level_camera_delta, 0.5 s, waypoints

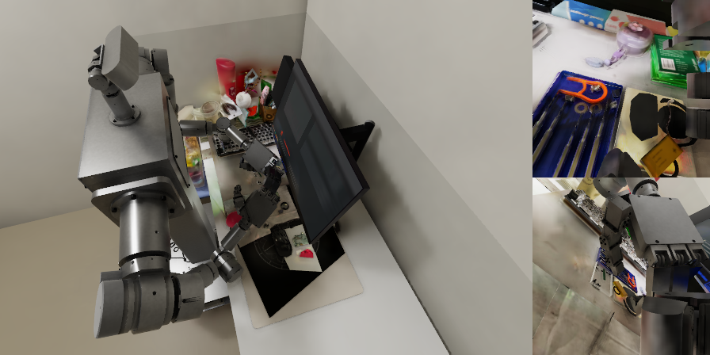R -46 828 543, -26 37 89, -94 12 -32, 109, tips -62 -34 151, -95 -158 147, -70 -178 144, -6 -90 64. L 18 937 693, 22 90 37, 92 -7 -39, 52, tips -58 80 131, -66 138 125, -43 163 129, -11 105 32. Camera 973, 0 82 57, 100 0 0

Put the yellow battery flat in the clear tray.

R500500500500500500503t500500500i500500500m500500500r500500500 L501505499500500500497t500502498i501498499m501498500
